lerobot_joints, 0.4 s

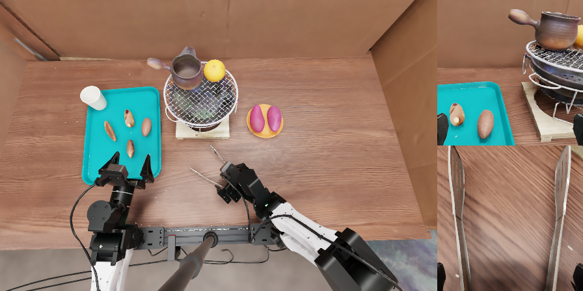R joints 37 67 7 13 -7 -7, 199 -72 41, 48 53 -70, 74 -67 0, 93. L joints -5 1 2 -4 4 -2, 242 219 205, 99 -15 -6, -14 -99 5, 93. Camera 66 -30 849, 31 -2 -95, -3 -100 1
{"right_j1.pos": 37.3, "right_j2.pos": 67.4, "right_j3.pos": 7.4, "right_j4.pos": 13.0, "right_j5.pos": -7.4, "right_j6.pos": -7.4, "right_grip.pos": 100, "left_j1.pos": -4.6, "left_j2.pos": 0.6, "left_j3.pos": 1.8, "left_j4.pos": -4.3, "left_j5.pos": 3.9, "left_j6.pos": -2.3, "left_grip.pos": 100}

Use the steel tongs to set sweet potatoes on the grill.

{"right_j1.pos": 37.4, "right_j2.pos": 73.0, "right_j3.pos": 4.3, "right_j4.pos": 19.2, "right_j5.pos": -6.8, "right_j6.pos": -7.2, "right_grip.pos": 100, "left_j1.pos": -4.6, "left_j2.pos": 0.6, "left_j3.pos": 1.8, "left_j4.pos": -4.3, "left_j5.pos": 3.9, "left_j6.pos": -2.3, "left_grip.pos": 100}
